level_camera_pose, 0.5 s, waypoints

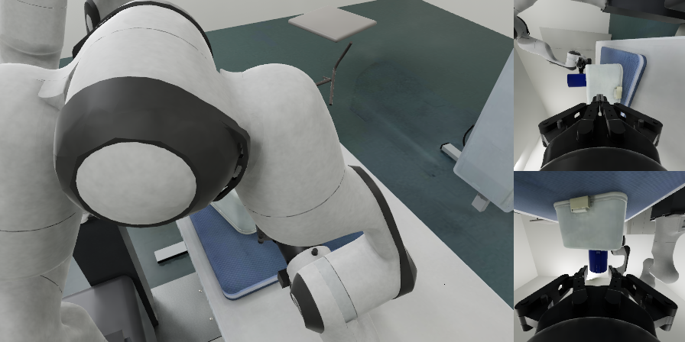R 34 569 521, -37 -5 93, -93 -1 -37, 43. L -193 618 841, 66 21 -72, -14 98 15, 1. Camera 740, 0 68 73, 100 0 0
R509642380463495593407499463043 L452655460566521428486598515001

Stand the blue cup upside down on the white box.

done
